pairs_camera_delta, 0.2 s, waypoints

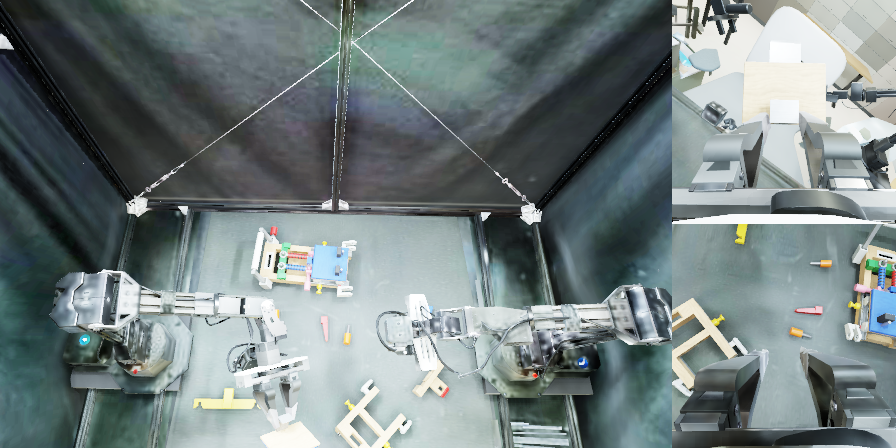R 117 250 1001, -62 31 72, -9 -94 33, 28. L -103 380 890, 18 97 -16, -76 4 -65, 26. Camera 1236, 3 -44 -90

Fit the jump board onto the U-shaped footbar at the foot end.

R: position x=-1 y=+12 z=-7 rotation rx=-2.9 ry=-0.8 rz=+1.9 grip=-1 | L: position x=+24 y=-27 z=-4 rotation rx=-5.1 ry=-0.9 rz=-2.9 grip=-14
